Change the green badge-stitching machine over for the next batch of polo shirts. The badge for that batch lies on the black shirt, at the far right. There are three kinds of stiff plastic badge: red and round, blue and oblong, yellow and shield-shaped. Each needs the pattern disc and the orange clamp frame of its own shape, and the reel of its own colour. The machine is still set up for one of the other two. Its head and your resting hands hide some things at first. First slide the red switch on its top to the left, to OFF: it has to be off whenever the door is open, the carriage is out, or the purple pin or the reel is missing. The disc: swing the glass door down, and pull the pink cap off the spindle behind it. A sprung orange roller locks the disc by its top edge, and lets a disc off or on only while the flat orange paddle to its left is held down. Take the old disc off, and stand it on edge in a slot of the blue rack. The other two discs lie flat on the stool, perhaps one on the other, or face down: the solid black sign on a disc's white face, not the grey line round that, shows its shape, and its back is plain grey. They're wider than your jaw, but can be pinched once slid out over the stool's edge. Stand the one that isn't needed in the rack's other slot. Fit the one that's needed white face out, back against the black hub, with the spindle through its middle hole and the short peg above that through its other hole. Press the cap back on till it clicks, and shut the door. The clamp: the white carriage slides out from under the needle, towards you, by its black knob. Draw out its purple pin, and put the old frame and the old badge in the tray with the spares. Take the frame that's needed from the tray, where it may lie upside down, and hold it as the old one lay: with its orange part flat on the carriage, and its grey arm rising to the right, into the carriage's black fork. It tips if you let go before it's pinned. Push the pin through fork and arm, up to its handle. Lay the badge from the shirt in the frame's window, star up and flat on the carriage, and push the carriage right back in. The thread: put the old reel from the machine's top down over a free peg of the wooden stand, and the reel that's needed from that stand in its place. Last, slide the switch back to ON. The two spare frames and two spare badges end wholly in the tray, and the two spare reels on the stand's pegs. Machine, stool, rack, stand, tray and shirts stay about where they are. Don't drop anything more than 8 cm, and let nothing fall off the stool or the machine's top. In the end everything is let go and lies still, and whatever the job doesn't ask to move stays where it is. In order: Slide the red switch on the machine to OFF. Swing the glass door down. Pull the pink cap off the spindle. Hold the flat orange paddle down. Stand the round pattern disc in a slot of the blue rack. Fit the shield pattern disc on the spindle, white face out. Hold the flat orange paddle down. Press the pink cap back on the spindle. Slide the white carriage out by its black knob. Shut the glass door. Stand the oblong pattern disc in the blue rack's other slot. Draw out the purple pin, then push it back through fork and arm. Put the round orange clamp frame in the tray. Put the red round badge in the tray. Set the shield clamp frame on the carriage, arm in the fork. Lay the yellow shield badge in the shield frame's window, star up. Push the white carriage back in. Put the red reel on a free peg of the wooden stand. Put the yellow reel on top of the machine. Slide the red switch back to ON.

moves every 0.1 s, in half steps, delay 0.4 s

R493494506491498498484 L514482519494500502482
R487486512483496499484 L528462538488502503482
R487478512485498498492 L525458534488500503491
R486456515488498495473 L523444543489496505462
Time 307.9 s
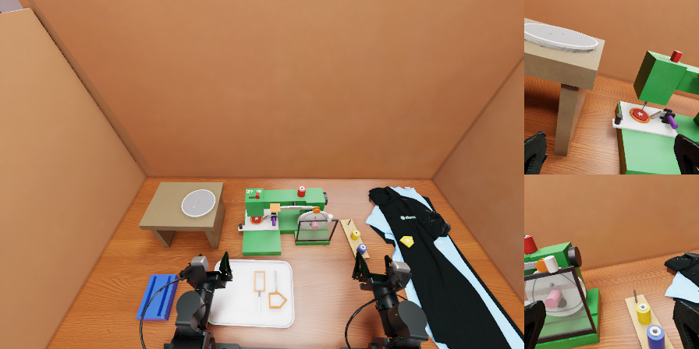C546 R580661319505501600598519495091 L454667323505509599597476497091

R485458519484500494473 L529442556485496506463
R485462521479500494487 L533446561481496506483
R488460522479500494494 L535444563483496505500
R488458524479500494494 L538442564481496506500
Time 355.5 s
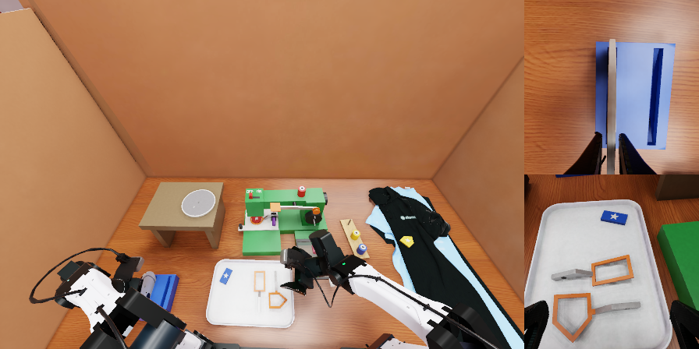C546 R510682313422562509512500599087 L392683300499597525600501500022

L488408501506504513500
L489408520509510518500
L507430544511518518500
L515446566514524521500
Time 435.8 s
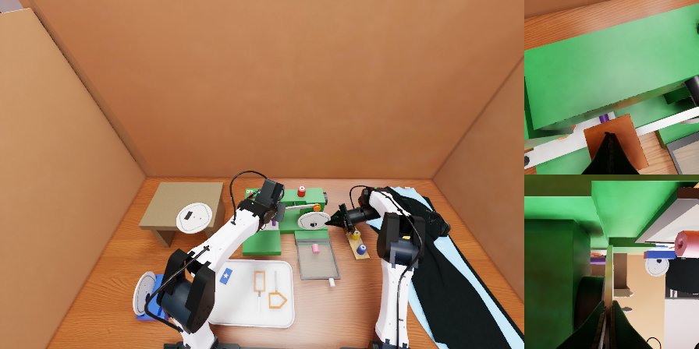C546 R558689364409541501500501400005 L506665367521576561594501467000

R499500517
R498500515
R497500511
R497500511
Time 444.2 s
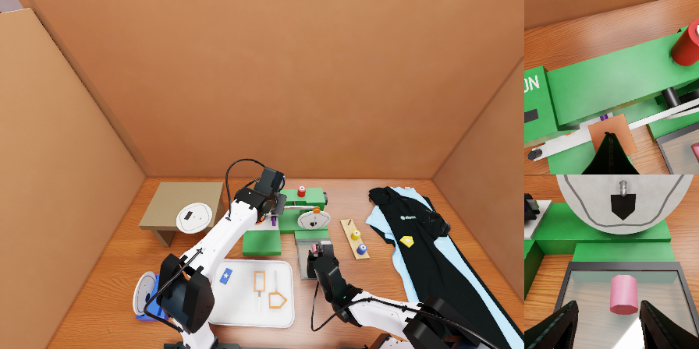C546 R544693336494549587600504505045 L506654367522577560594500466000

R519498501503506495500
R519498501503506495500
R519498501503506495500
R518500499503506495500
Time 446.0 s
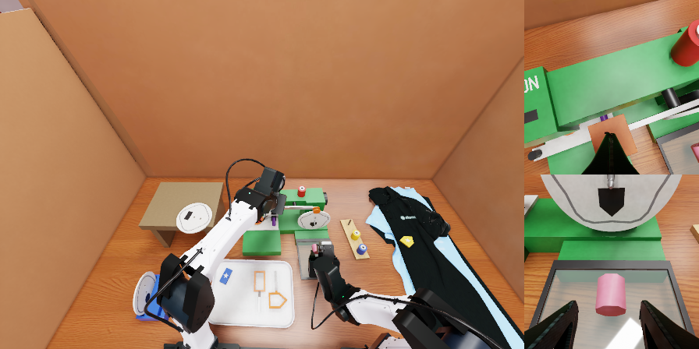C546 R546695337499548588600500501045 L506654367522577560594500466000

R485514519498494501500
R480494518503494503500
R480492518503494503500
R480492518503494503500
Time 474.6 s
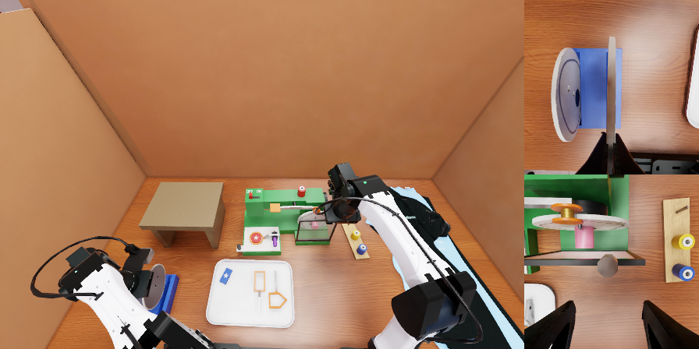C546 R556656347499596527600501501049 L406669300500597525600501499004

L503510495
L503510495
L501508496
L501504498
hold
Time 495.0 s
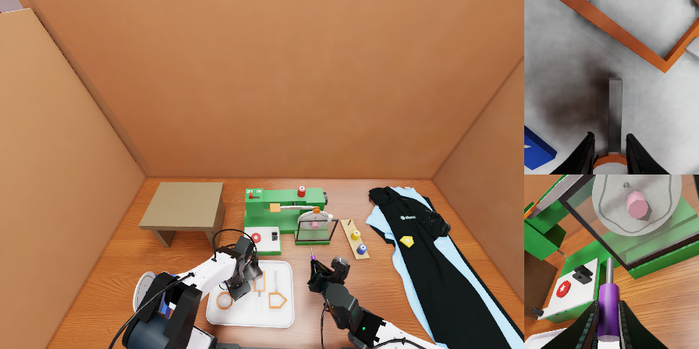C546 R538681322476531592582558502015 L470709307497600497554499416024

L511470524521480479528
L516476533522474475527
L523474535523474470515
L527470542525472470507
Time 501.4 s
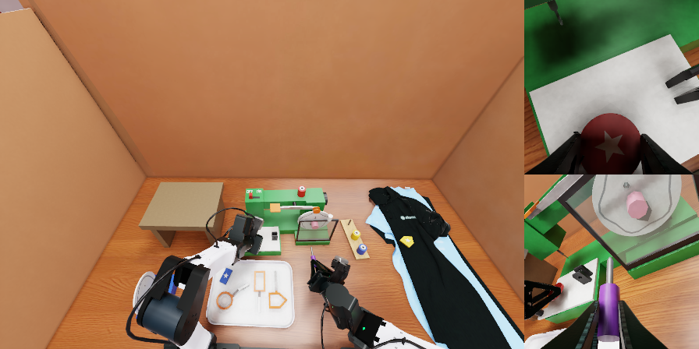C546 R538681322476531592582558501015 L486698352527580554590499456042

L493492435508540500490
L489498426506544498490
L486504408504550499490
L490504409508554498490
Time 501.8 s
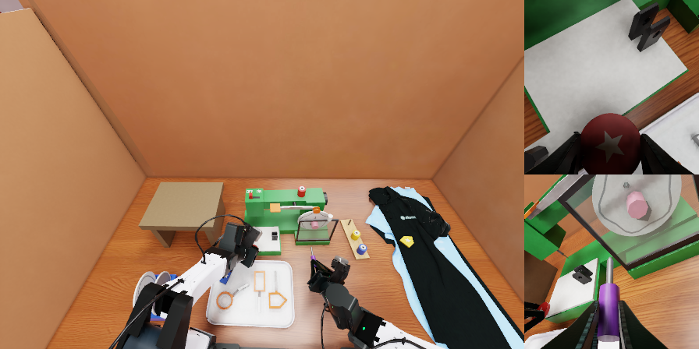C546 R538681322476531592582558501015 L484695339537580547581497442042

L495504435510542497490
L495510435510540497490
L495516424507542496490
L493518425507538496490
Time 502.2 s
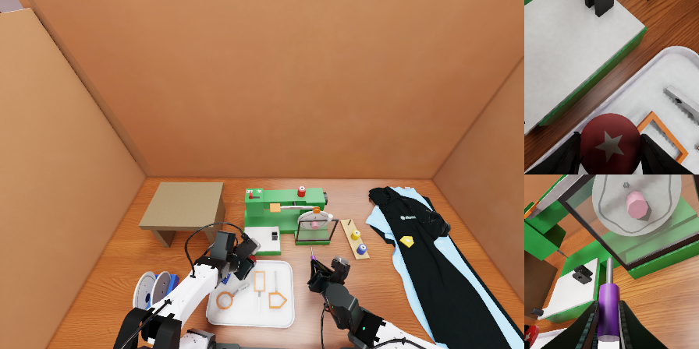C546 R538681322476531592582558501015 L482695327546581537568495427042

L495518424509538495490
L495520420510538497490
L496526414510538497490
L495528420509534495490
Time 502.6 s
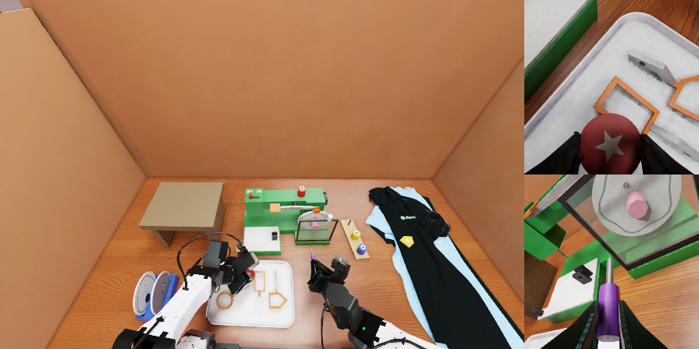C546 R538681322476531592582558501015 L481697316553580527552494415042

L495528426509530495490
L497524438507526496490
L500530458509520495490
L501534475507514496490
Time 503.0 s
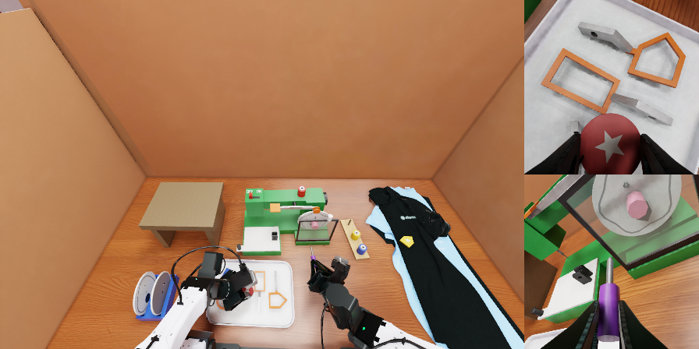C546 R538681322476531592582558501015 L480701303558579517537493407042

L501536481505508496490
L499526484503504497490
L499520490504502499490
L500518500506502498490
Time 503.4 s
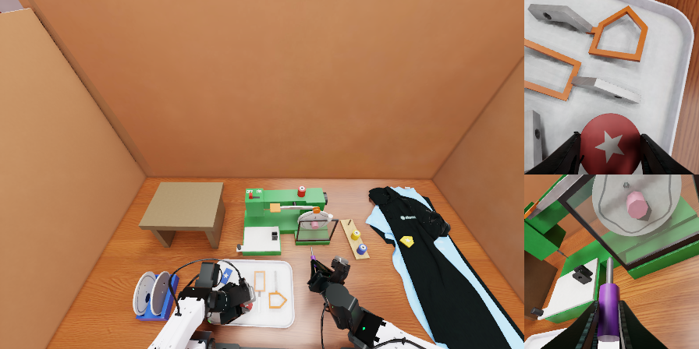C546 R538681322476531592582558501015 L480705295561578512526495404042

L499518502
L499520498504502499490
L500520500
L499518498
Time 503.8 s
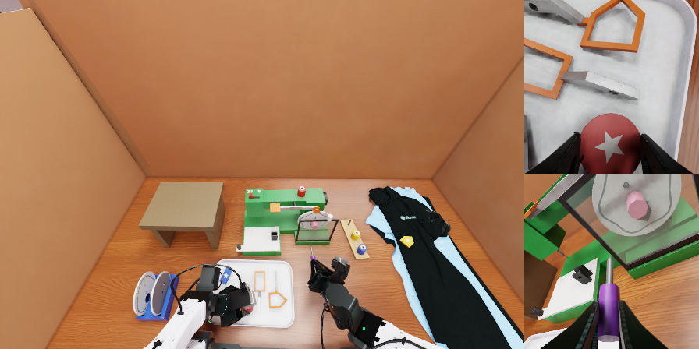C546 R538681322476531592582558501015 L480708294562578513524497403042

L500514492
L499510488
L499508490
L499508490
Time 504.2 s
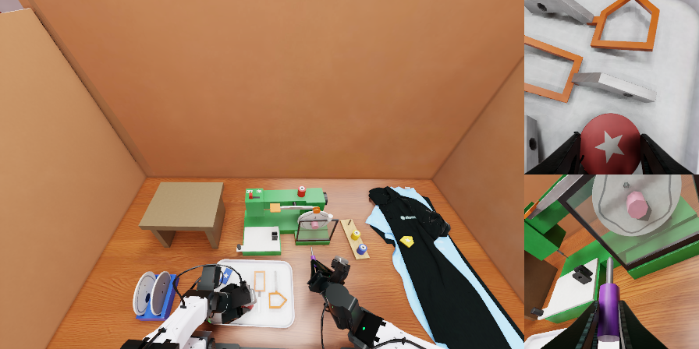C546 R538681322476531592582558501015 L480710297562577514523500403042

L499508488
L499504490
hold
hold
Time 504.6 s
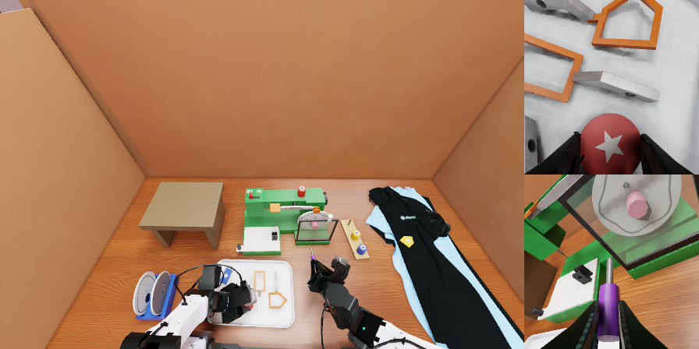C546 R538681322476531592582558501015 L480711297562577514523499403042

hold
hold
hold
hold
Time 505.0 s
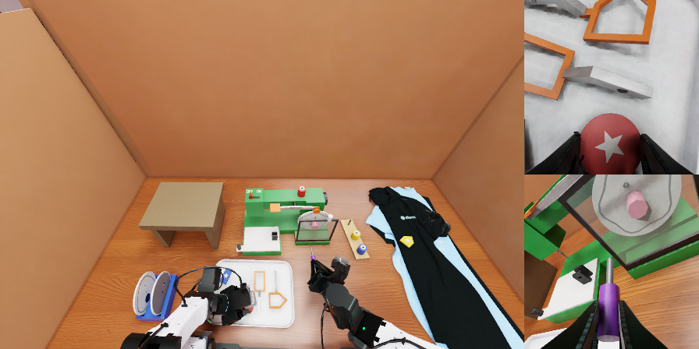C546 R538681322476531592582558501015 L480712295562577514523499403042

hold
L500500500502500499515
L500500500500500500515
L501462510504502501510
L502424522508502500500
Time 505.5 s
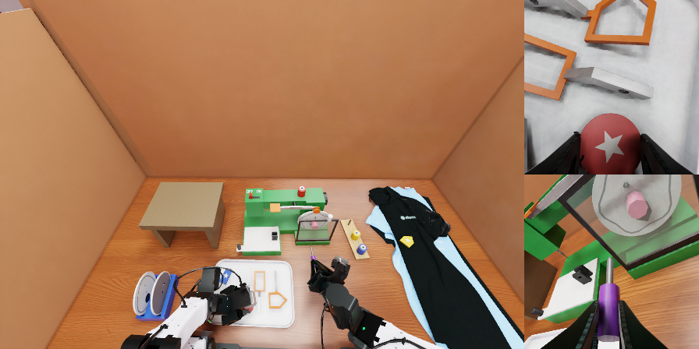C546 R538681322476531592582558501015 L480712296562577514523500403042

L509412539513496502490
L515420544512490505490
L524450531496474507485
L528468531486462510490
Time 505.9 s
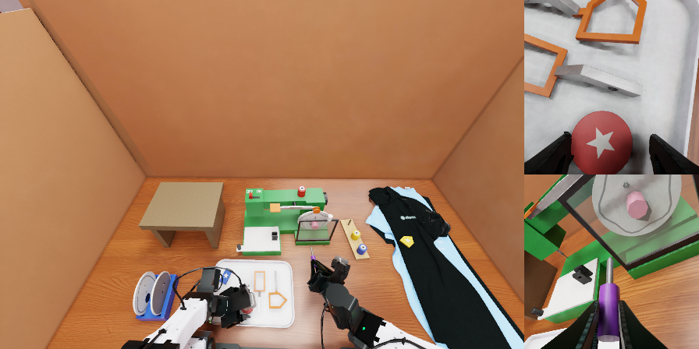C546 R538681322476531592582558501015 L480710293562578511523496403056

L527478536479450514485
L526482540475442516489
L524484541475438516495
L523486541476436517500
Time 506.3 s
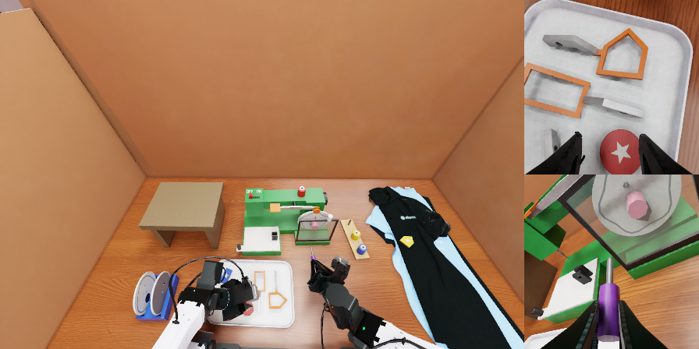C546 R538681322476531592582558501015 L483699297561577517524502403039

L523486541476434517500
L523482543480436518500
L524482541482436518500
L524484539482438518500
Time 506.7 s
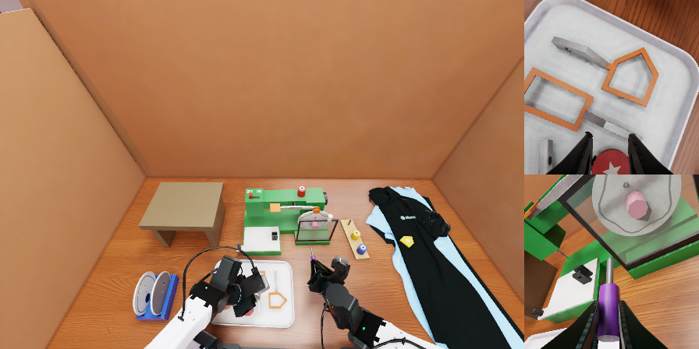C546 R538681322476531592582558501015 L489698300552584517543492410026

L524484541482438518500
L526482540485440519500
L528482540487442519500
L530482537489444518500
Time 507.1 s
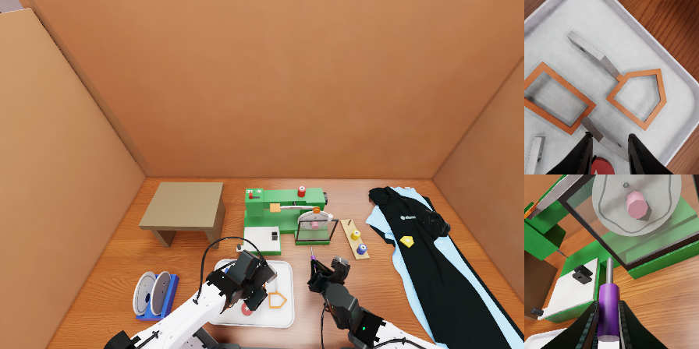C546 R538681322476531592582558501015 L494697303539591516565486425026

L530484537489444518500
L532484537489444518500
L532486537489444518500
L532486537489446518500
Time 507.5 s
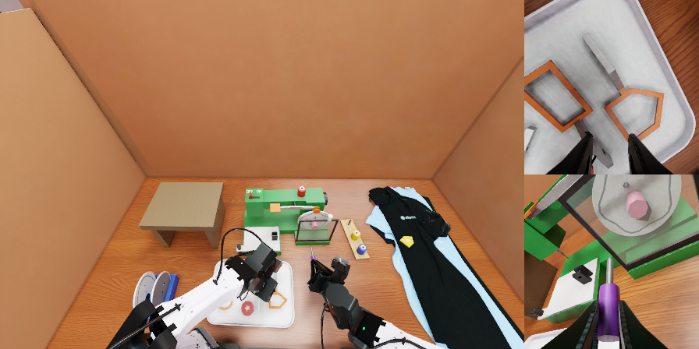C546 R538681322476531592582558501015 L498696306525596511583485446026

L533486534489448518500
L534486532490450515500
L531496528494458514500
L526508524497466511500
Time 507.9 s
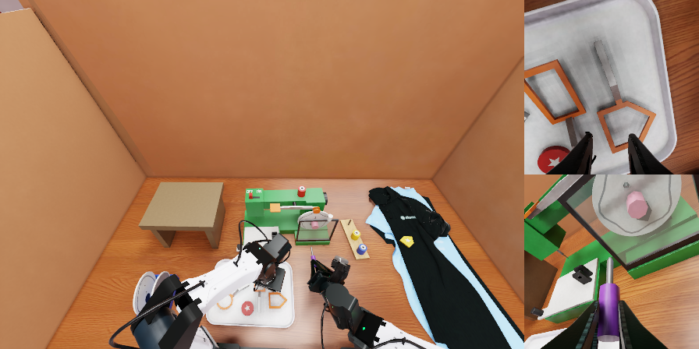C546 R538681322476531592582558501015 L502695309513599504595489470026

L513522515499478511500
L504526507502486508500
L499524504502492508500
L496526501502494508500
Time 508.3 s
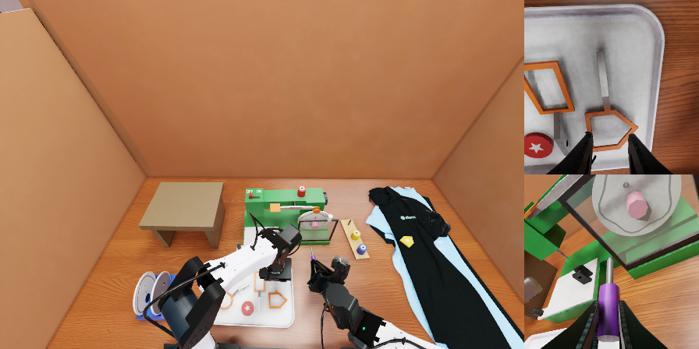C546 R538681322476531592582558501015 L506694312505600497600494492026

L493530498501496510500
L491532498501496510500
L493530498502498508500
L491528498500498508500
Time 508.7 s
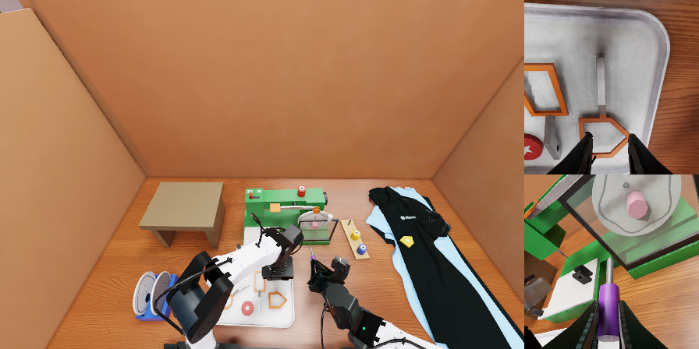C546 R538681322476531592582558501015 L507697313504600496600496499026

L491526498501498510500
L494520500502498508500
L494516502502498508500
L494512502502498508500
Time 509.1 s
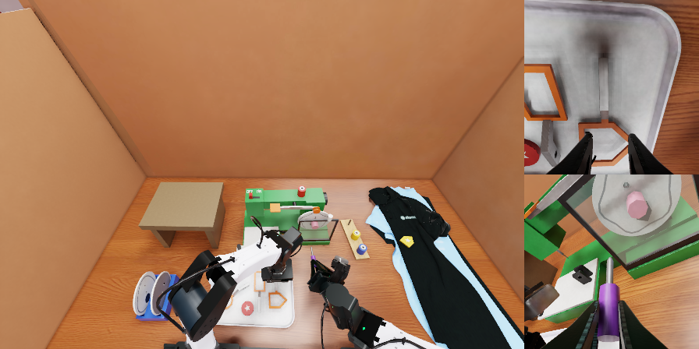C546 R538681322476531592582558501015 L507700312503600495600497499026

L497510503502498508500
L497510503502498508500
L497510503502498508500
L497508503504498505500
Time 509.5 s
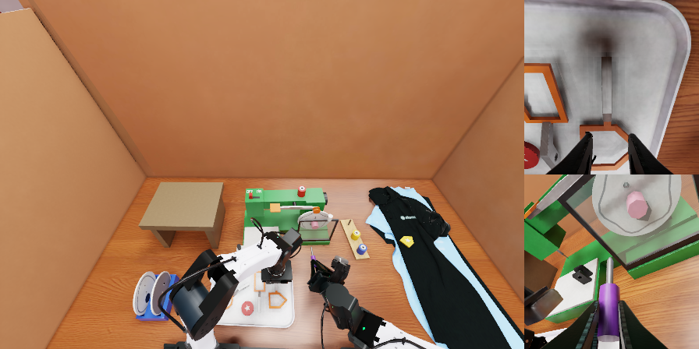C546 R538681322476531592582558501015 L506701312503600494600497499026

L499504504504500505500
hold
hold
hold
